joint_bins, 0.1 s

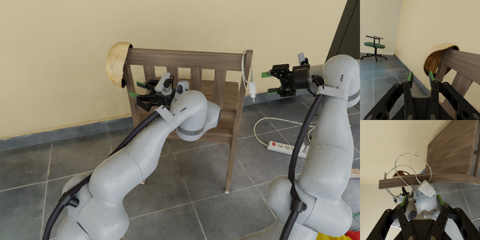R joints 7 -18 -36 -89 58 83 -1, 468 -365 759, 46 80 -38, 5 -45 -89, 84. L joints 11 -11 -57 -98 86 71 -108, 452 150 761, 44 89 10, 83 -45 33, 50. Camera -445 7 1324, 78 -2 -63, -4 -100 -1

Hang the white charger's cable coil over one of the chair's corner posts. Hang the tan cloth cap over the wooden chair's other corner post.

128 127 123 131 128 121 129 246 128 128 128 128 128 128 128 146
